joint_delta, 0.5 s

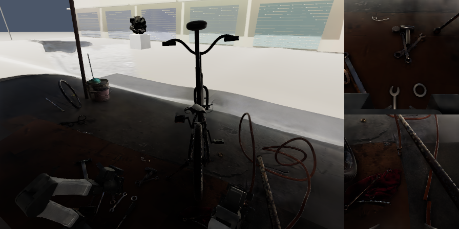R joints -1 72 70 -42 1 0, 329 -314 294, 72 -3 -70, -3 -100 1, 73. L joints 0 65 21 5 -5 -4, 287 317 115, 77 9 -63, 11 -99 0, 29. Camera -185 -366 1010, 75 49 -45, 55 -84 0

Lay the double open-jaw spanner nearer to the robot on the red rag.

L519552438601508507499
